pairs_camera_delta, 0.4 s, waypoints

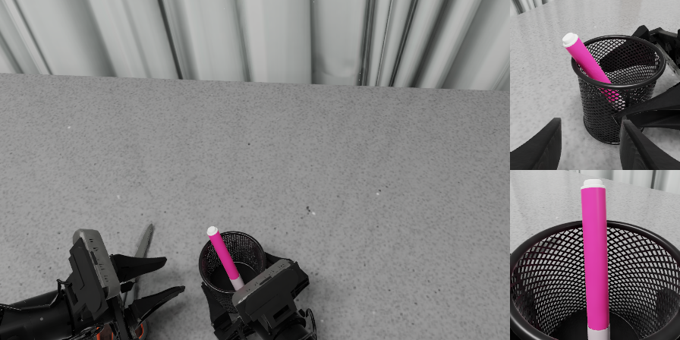R -29 150 637, -58 -46 68, 80 -50 34, 85. L -123 146 594, 80 -18 58, 48 77 -42, 38. Camera 669, 0 -57 -82

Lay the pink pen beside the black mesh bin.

R: position x=+0 y=+0 z=+0 rotation rx=+0.0 ry=+0.0 rz=+0.1 grip=-25 | L: position x=+11 y=-38 z=-15 rotation rx=-21.7 ry=+17.2 rz=-11.1 grip=-1
